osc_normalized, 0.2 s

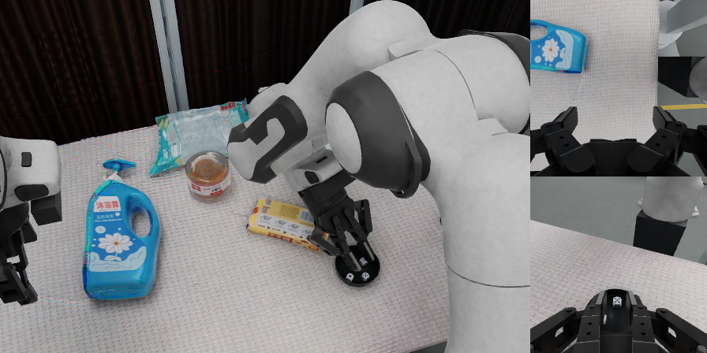R 371 -245 50, -73 -34 -59, -42 91 0, 24. L 324 247 296, -3 -1 -100, -100 -1 3, 85. Camera -111 45 949, 61 -15 -78, -24 -97 0

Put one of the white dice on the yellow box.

[-0.021, -0.012, -0.037, 0.000, 0.000, 0.000, 0.56, 0.000, 0.000, 0.000, 0.000, 0.000, 0.000, -1.00]
